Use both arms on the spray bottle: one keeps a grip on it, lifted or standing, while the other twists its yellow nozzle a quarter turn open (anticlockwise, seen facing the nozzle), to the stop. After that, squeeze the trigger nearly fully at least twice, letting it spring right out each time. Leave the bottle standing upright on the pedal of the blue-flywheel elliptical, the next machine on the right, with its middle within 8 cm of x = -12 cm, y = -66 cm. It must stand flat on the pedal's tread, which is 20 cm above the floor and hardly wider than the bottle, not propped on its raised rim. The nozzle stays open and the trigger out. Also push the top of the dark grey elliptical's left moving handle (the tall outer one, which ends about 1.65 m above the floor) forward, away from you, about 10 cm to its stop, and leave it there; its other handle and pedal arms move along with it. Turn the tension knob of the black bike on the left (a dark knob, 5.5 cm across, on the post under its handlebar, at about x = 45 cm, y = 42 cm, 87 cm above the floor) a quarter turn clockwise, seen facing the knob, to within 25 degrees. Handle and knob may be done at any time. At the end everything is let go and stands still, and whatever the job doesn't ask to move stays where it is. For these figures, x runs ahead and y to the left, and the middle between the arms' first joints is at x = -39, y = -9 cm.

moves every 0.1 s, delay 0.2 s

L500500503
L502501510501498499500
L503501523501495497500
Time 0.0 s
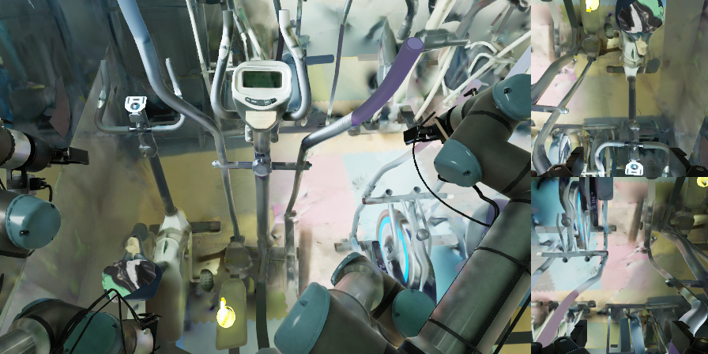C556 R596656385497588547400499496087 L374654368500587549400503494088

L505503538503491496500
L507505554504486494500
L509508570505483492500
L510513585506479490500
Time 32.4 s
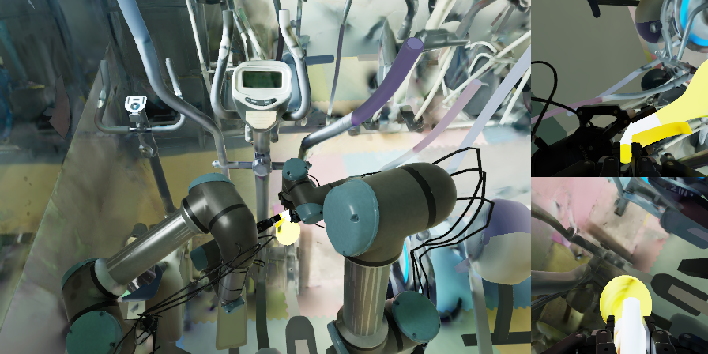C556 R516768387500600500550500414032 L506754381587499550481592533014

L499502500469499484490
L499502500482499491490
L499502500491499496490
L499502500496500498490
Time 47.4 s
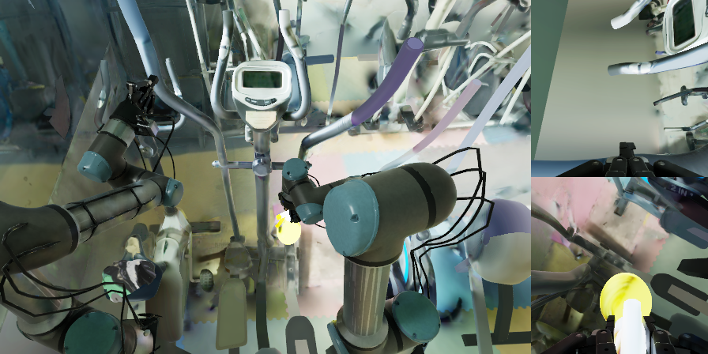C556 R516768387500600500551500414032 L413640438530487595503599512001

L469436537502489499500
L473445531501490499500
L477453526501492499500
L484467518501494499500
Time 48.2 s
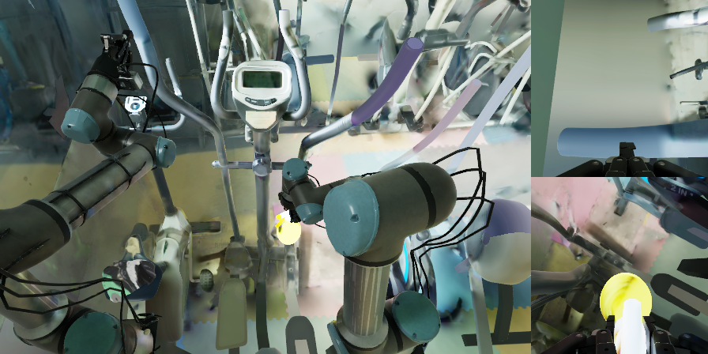C556 R516768387500600500551500414032 L402617451516485597503599515001

L499500502
hold
hold
hold
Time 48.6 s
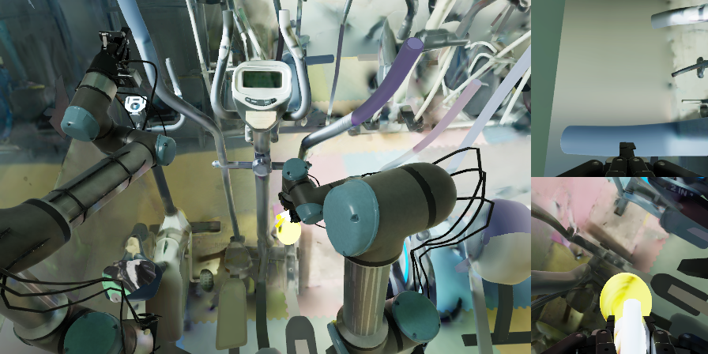C556 R516768387500600500551500414032 L402616452515485598503599515001

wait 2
R501502501
R504505505500499500490
R509510510500498500490
R516517518500496500490
R524524525500494500490
R532532532500492500490
R540540538500490500490
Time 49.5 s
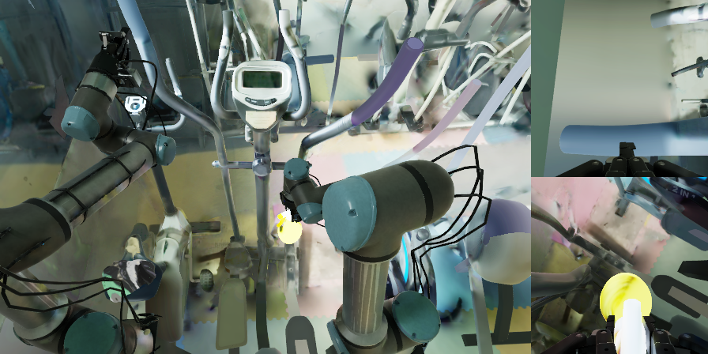C556 R518770389500600500552500415032 L402616452515485598503599515001

R549548542500489500490
R558555544501487500490
R567562544501486499490
R575569542501485499490
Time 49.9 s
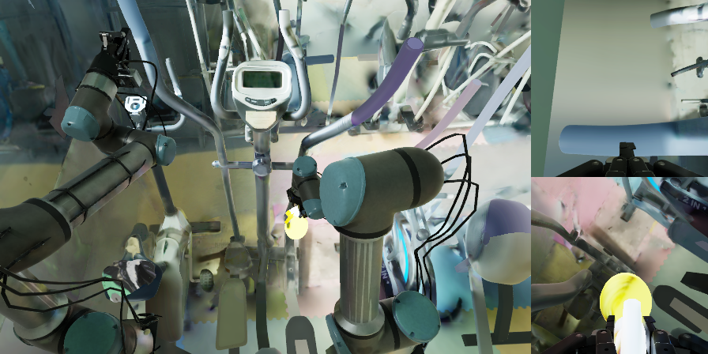C556 R528781399500600500559500420032 L402617452515485598503599515001

R584576538500483499490
R591582533500482499490
R597587526500481499490
R576568517500486499490
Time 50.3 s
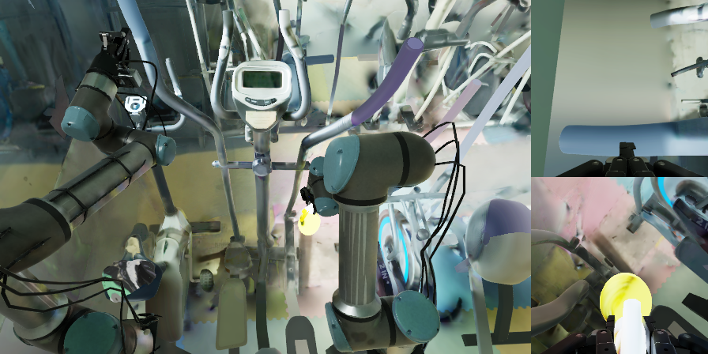C556 R546797410500600501569500428032 L402617452515485598503599515001

R579571509500485499490
R582575501500485499490
R591584493500483499490
R573568492500486500490
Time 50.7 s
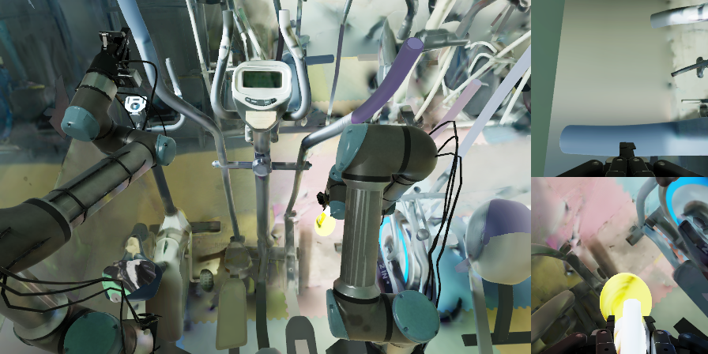C556 R564813414501600501578500437032 L402617452515485598503599515001

R576573484500485499490
R577577475500484499490
R582585465500482499490
R583591454499480499490
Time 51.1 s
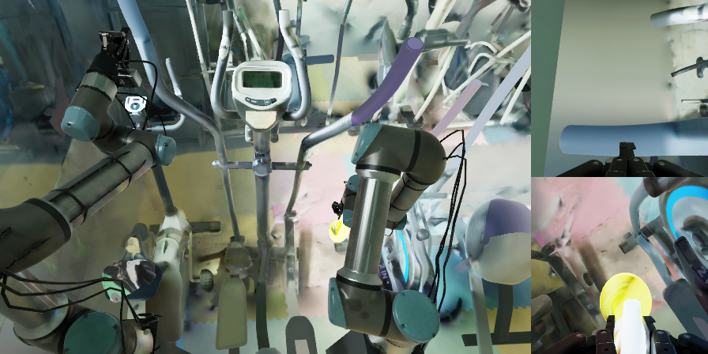C556 R586833413501600501586500449032 L402617452515485598503599515001

R563571460499485499490
R559571453499484499490
R554570446499484499490
R552574437499483499490
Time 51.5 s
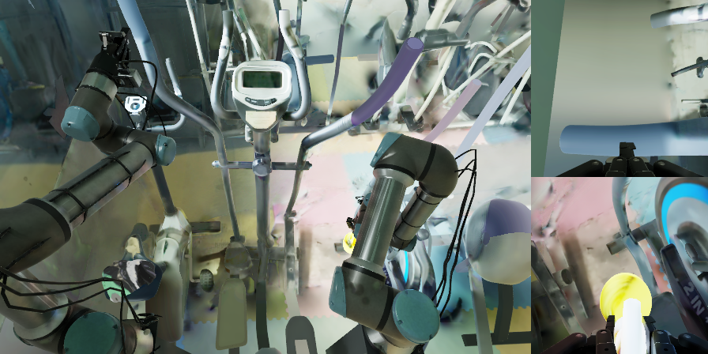C556 R604853404502600501592499462032 L402617452515485598503599515001

R548577430499482499490
R541575425499482499490
R532572423499482499490
R523566424499483499490
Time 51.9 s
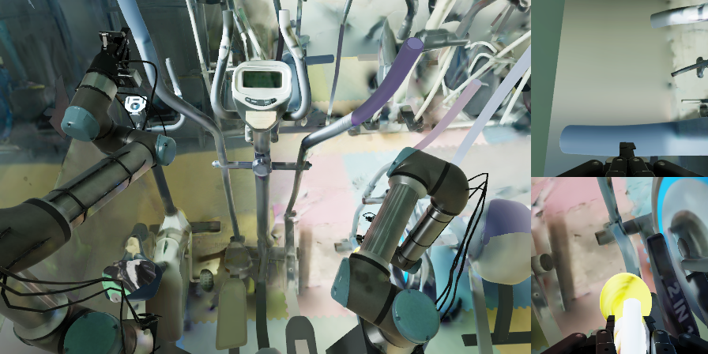C556 R617871390503600501597498476032 L402617452515485598503599515001

R514560427499484499490
R507553431499485500490
R501546437499486500490
R497540444499488500490
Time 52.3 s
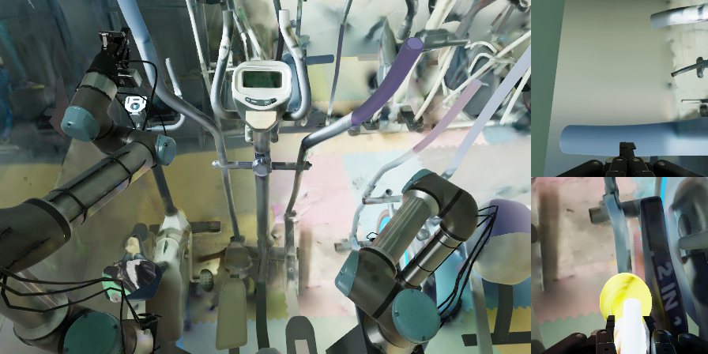C556 R623886372503600501599497490032 L402617452515485598503599515001

R494533452499489500490
R493527460499491500490
R493521468499493500490
R494515477499495500490
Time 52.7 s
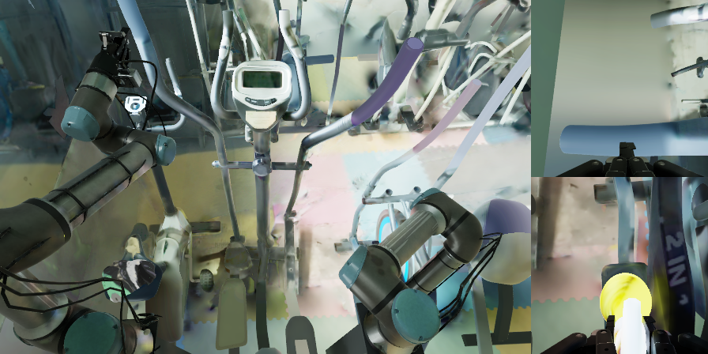C556 R623894360503600500600497499032 L402616452515485598503599515001

R496510485
R498506491
R499503495
R499502497
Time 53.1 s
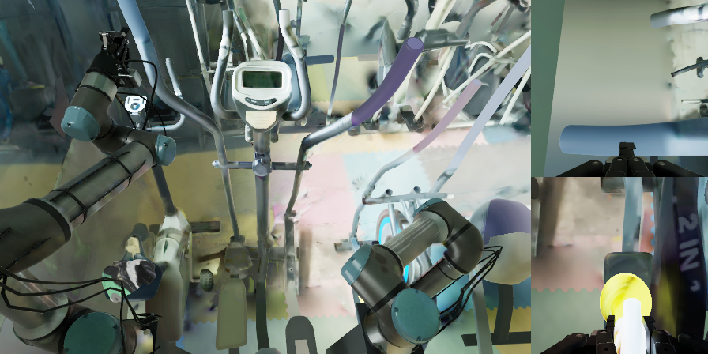C556 R622899354503600500600497504032 L402617452515485598503599515001

hold
hold
hold
hold
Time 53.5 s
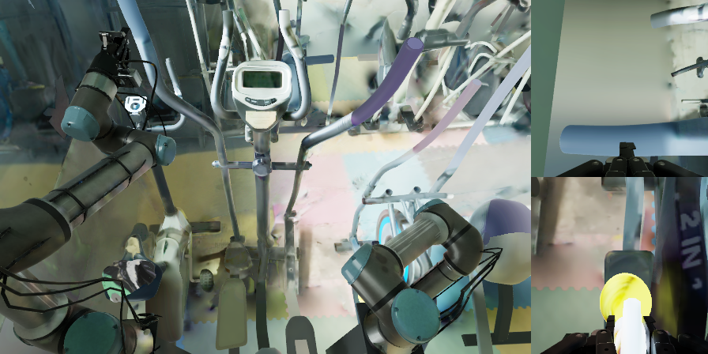C556 R622899353503600500600497504032 L402616452515485598503599515001

hold
R501501500 L500500504
R501502501 L501500508
R502504501 L501500512
R502505500 L502501515
R501504500 L501501512
R501505500 L501501513
R502506500 L501501513
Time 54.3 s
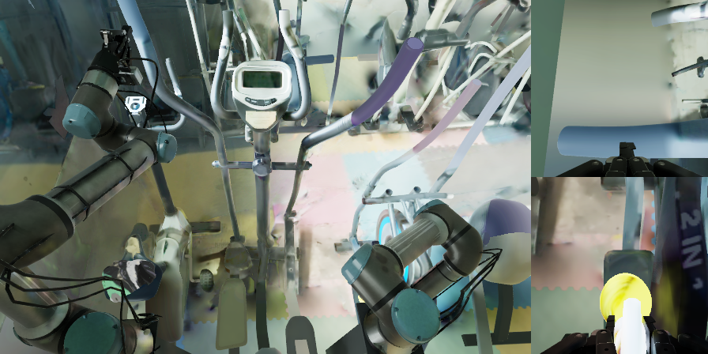C556 R623900353504600500600496504032 L402616454515485598503599515001

R502507500 L501501515
R502505500 L501501512
R502507500 L501501511
R503508500 L500501509
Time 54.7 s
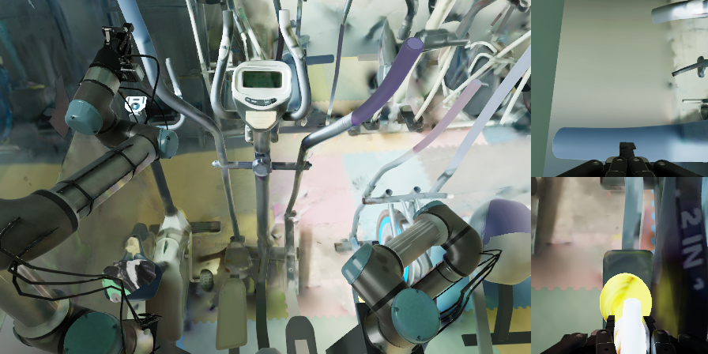C556 R623901354504600500600496504032 L402616457515485598503599515001

R503510500501500500490 L500501509
R503511500 L500501509
R503512500 L500501509
R503512500 L501501510
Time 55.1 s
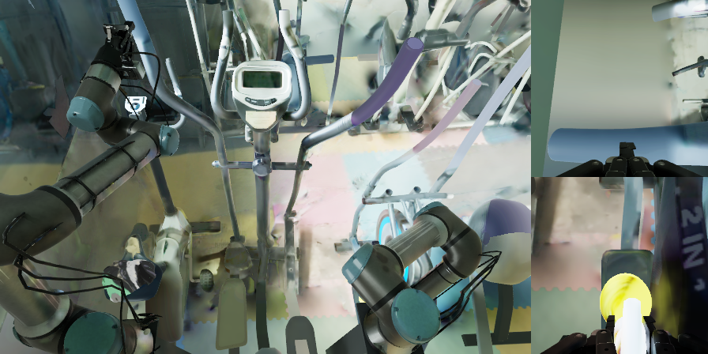C556 R624903353504600500600496504032 L402616459515485598503599515001

R502512500 L501501512
R502511500 L501501513
R501510500 L501501513
R501509500 L501502515
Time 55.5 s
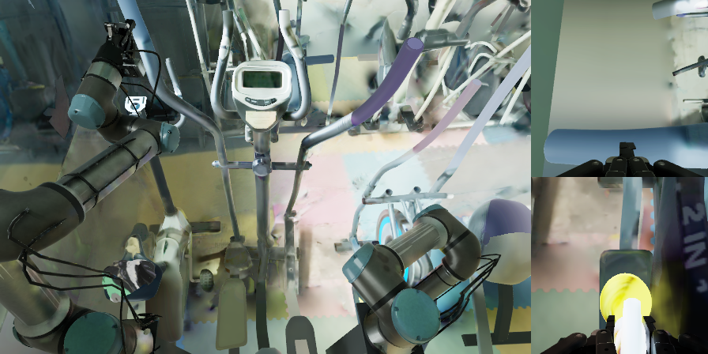C556 R625906353504600500600496504032 L402616461515484598503599515001

R500508500 L501502515
R500508500 L501502516
R500507500 L501502514
R500507501 L501502514
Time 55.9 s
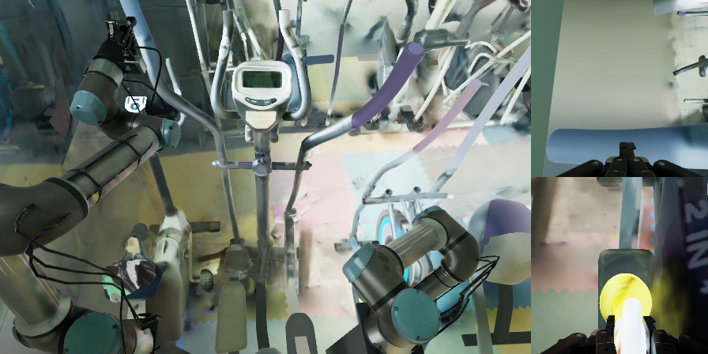C556 R625908353504600501600496504032 L402616465515484598503599515001

R500507501 L501503515
R500507501 L501503516
R499506500 L501503513
R499506500 L501503514
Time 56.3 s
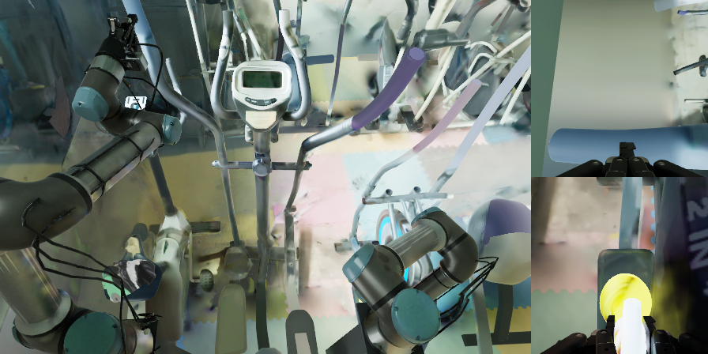C556 R625910353504600501600496504032 L402616468515484598503599516001

R499506500 L501503514
R499507500 L501503516
R499506500 L501503513
R499505500 L501503514
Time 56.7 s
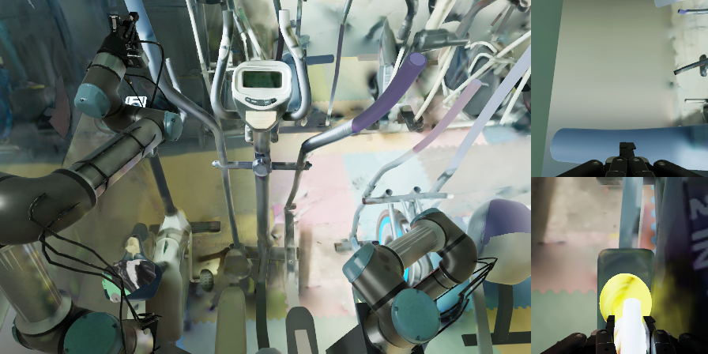C556 R625912353504600501600496504032 L402616471515484598503599516001

R499503500 L501504514
L501504516
L501504514
L501504514
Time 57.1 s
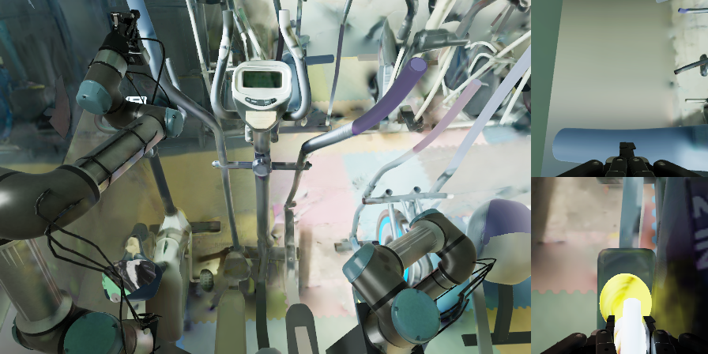C556 R625913353504600501600496504032 L402617475515484598503599516001

L501504515
L501504515
L501505514
L501505513
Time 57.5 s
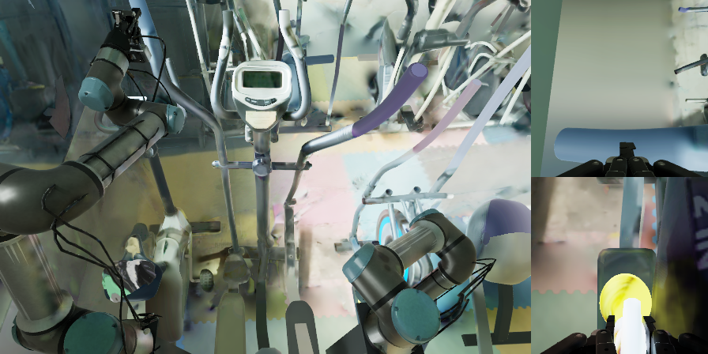C556 R625913353504600501600496504032 L402617477515484598503599516001

L501505513
L501504512
L501504512
L501504511
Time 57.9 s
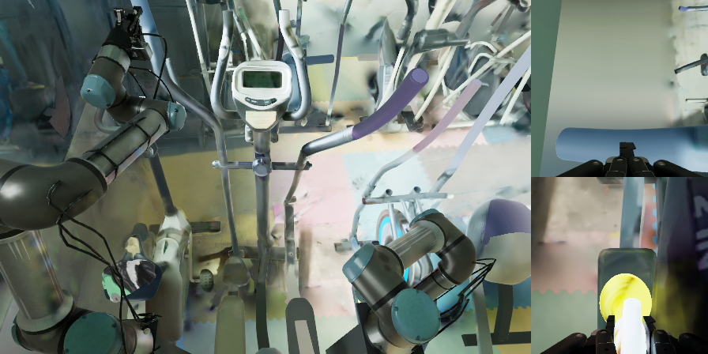C556 R625913353503600501600496504032 L402617480515484598503599516001

L501504509
L501504507
L501504506
L501504505
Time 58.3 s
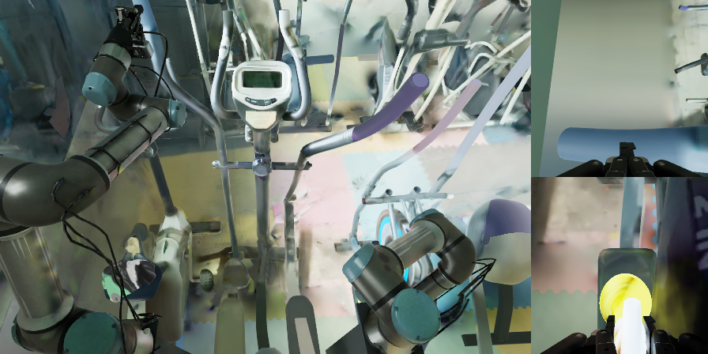C556 R625913353503600501600496504032 L403618483515484598503599516001

L501504504
L501504504
L501504504
L501504504
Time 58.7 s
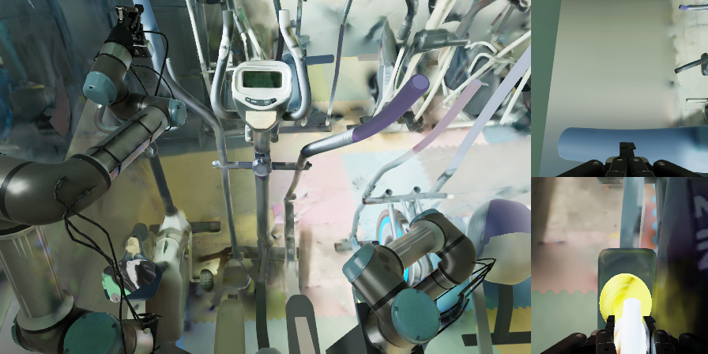C556 R625913353503600501600496504032 L403618483515484598503599516001

L501504504
L501504504
L501504504
L501504504
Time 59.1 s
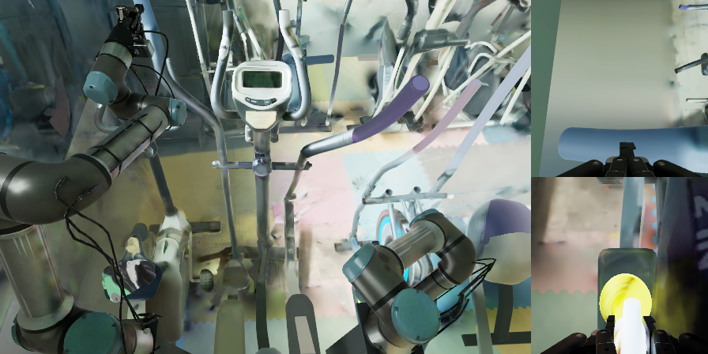C556 R625913353503600501600497504032 L403618484515484598503599516001

L501504504
L501504504
L501504504
L501504504
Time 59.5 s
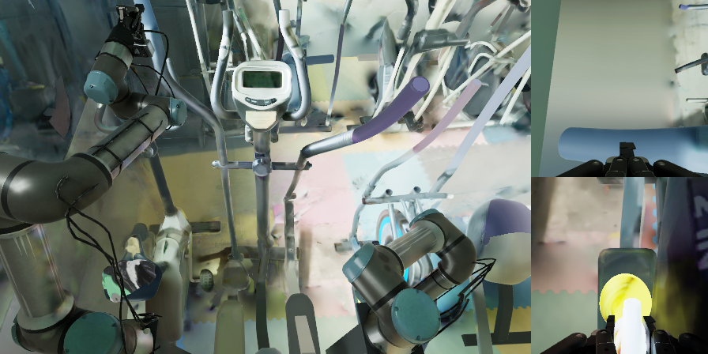C556 R625913353503600501600496504032 L403618485515484598503599516001

L501503504
L501503504
L501503504
L501504504
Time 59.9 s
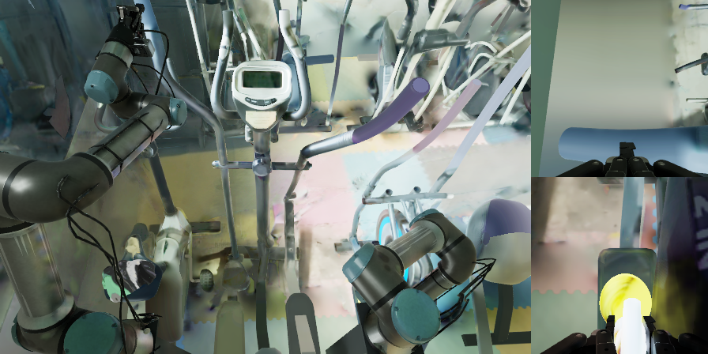C556 R625913353504600501600496504032 L403618485515484598503599516001

L501504505
L500500500
hold
hold
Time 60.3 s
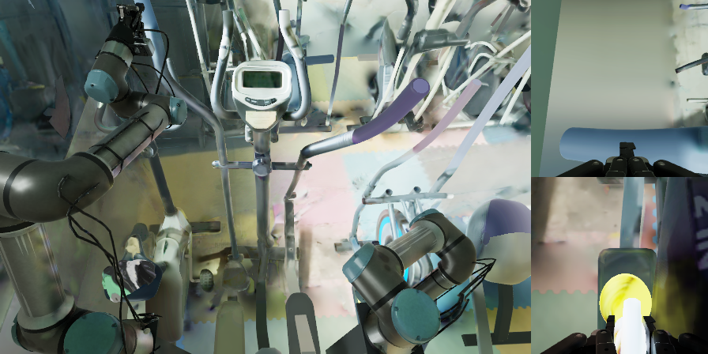C556 R625913353504600501600496504032 L403618485515484598503599516001

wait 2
R500501500
hold
R500502500
R500503500
R500503500
R499504499
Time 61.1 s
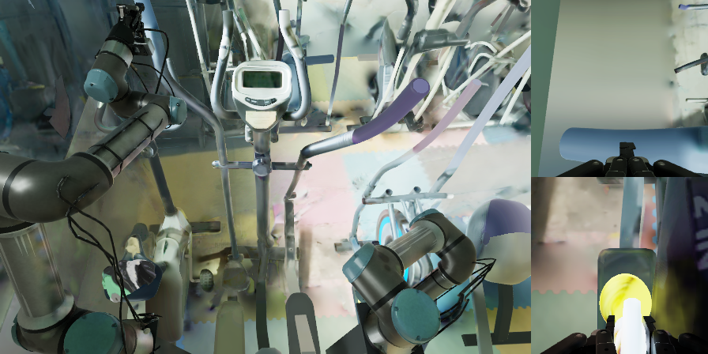C556 R625913354504600501600496504032 L403618485515484598503599515001

R498504499
R498504499
R498504499
R498504499
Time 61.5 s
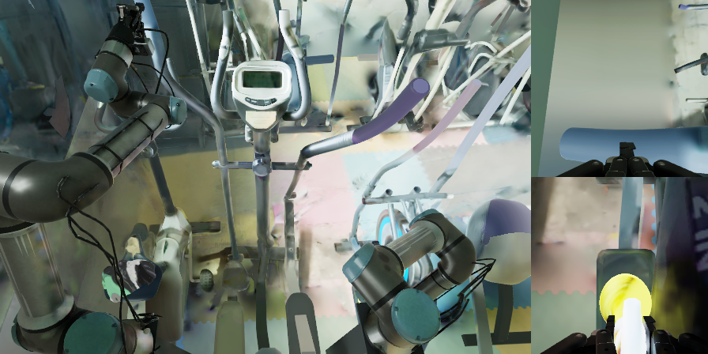C556 R625913354504600501600496504032 L403618485515484598503599515001

R498504499
R498504498
R498504498
R498504498
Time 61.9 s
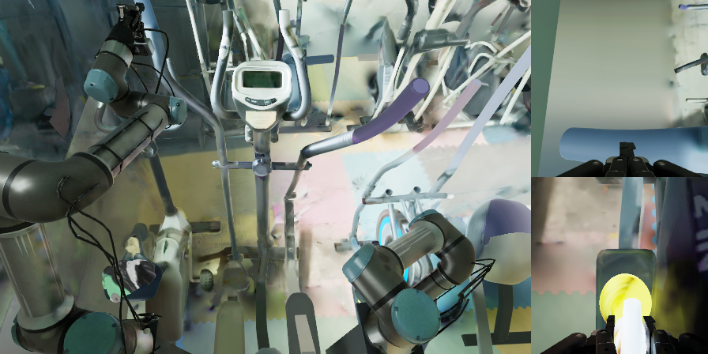C556 R625914354504600501600496504032 L403618485515484598503599515001

R498504499
R498504499
R500500500
R500500500
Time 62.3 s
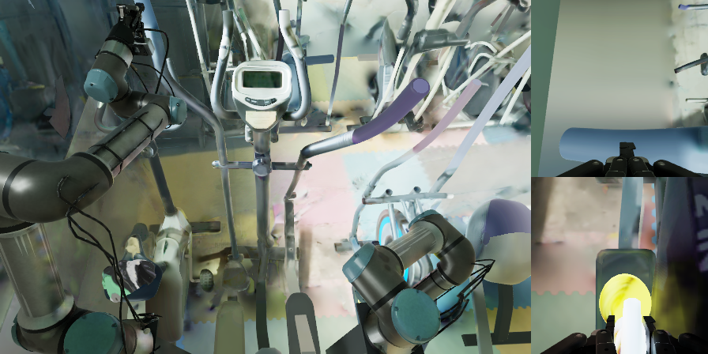C556 R626915354504600501600496504032 L403618485515484598503599515001

R499499500
R499498500
R499497500
R499497500
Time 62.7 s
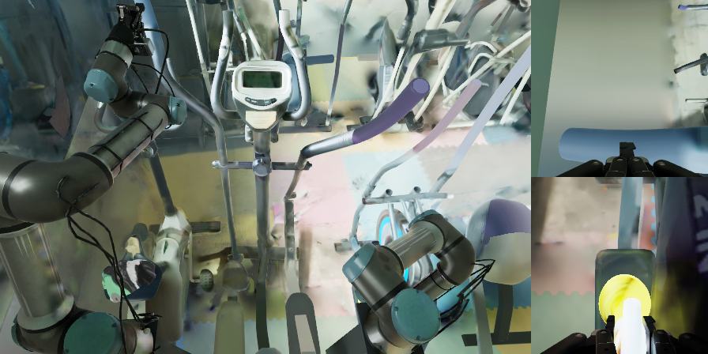C556 R626915354504600501600496504032 L403618485515485598503599515001

R500498500
R500499500500500500526
R500499500500500499525
R500499500500500499525
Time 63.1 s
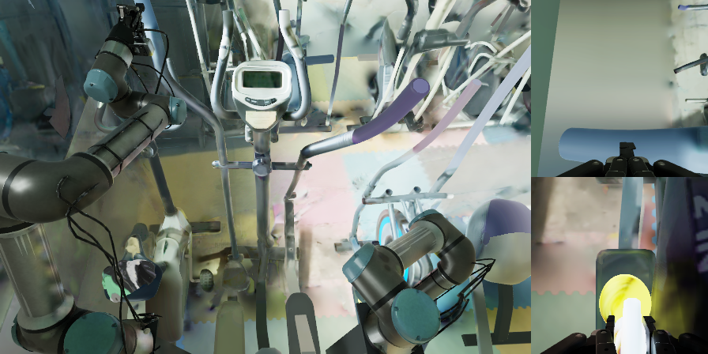C556 R626914354504600501600496504032 L403618485515485598503599515001

R500499500500500499525
R499500500500500500517
hold
hold
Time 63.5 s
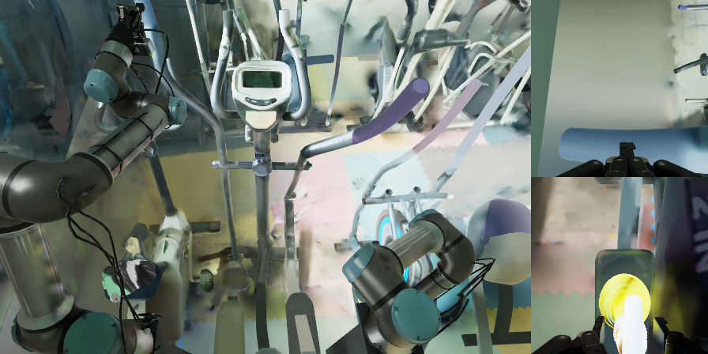C556 R626914354504600501600496504057 L403618485515485598503599515001

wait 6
R500491500 L499494494
R500482500 L499489488
R499464500 L498478477
R500449501 L498469466
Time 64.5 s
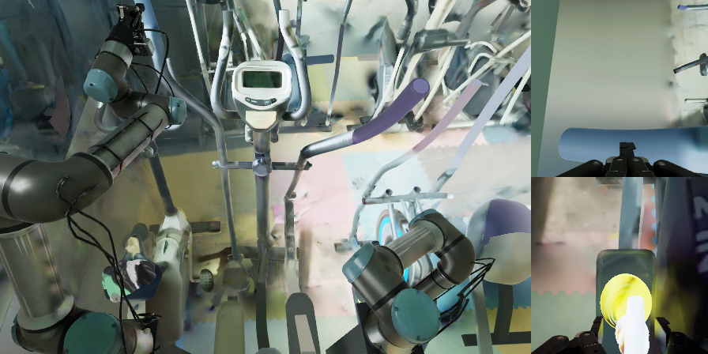C556 R625913354504600500600496504057 L403618485515485598503599515001

R499435501 L498461457
R498425501 L498455450
R498427501 L498457452
R498432501 L498460455
